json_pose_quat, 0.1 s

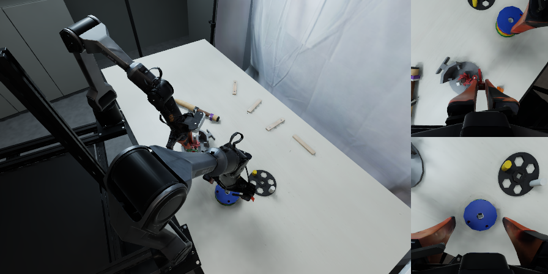R 229 -235 62, 12 7 -99, 48 -88 0, 98. L 197 -31 89, 20 -28 -94, -82 -58 0, 12. Camera 14 -423 688, 33 51 -79, 84 -54 1
{"right": {"position": [0.229, -0.235, 0.062], "rotation": [0.017, -0.966, -0.249, -0.067], "gripper": 0.098}, "left": {"position": [0.197, -0.031, 0.089], "rotation": [0.080, 0.874, -0.453, 0.156], "gripper": 0.012}}

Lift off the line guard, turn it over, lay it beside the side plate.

{"right": {"rotation": [0.017, -0.966, -0.250, -0.067]}, "left": {"position": [0.199, -0.025, 0.101], "rotation": [0.112, 0.898, -0.400, 0.143], "gripper": 0.000}}
